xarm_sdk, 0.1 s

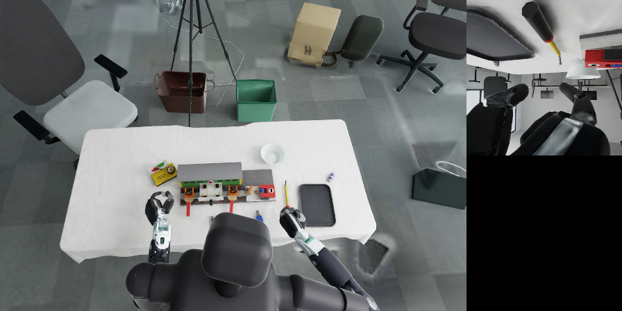R 314 -251 100, 86 -20 -47, 22 97 0, 40, tips 17 11 127, 21 79 147, 6 39 86, -11 34 83, -29 33 81. L 347 297 104, 82 -5 -56, 9 100 4, 17, tips -35 14 128, -32 65 144, -11 34 85, 6 36 82, 22 39 80. Camera -10 -12 1197, 46 2 -89, 7 -100 2
right.set_servo_cartesian([314.4, -251.0, 100.4, -179.9, 61.8, 167.2])
right.set_gripper_position(336)
right.move_thumb(17.0, 10.9, 127.2)
right.move_index(21.2, 79.4, 147.5)
right.move_middle(5.8, 38.5, 86.4)
right.move_ring(-11.3, 34.4, 82.8)
right.move_little(-28.5, 32.6, 80.7)
left.set_servo_cartesian([347.2, 296.8, 103.7, 176.3, 55.6, 172.0])
left.set_gripper_position(146)
left.move_thumb(-34.7, 13.9, 128.4)
left.move_index(-32.1, 64.5, 143.7)
left.move_middle(-11.5, 34.3, 84.6)
left.move_ring(6.1, 36.2, 82.5)
left.move_little(22.0, 38.5, 79.6)

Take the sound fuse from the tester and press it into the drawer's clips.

right.set_servo_cartesian([314.5, -250.8, 100.2, -180.0, 61.8, 167.1])
right.set_gripper_position(375)
right.move_thumb(17.0, 11.3, 127.2)
right.move_index(21.1, 79.0, 147.4)
left.set_servo_cartesian([340.5, 295.0, 103.6, 176.7, 56.1, 172.8])
left.set_gripper_position(0)
left.move_index(-32.2, 65.0, 143.8)
left.move_ring(6.1, 36.2, 82.3)
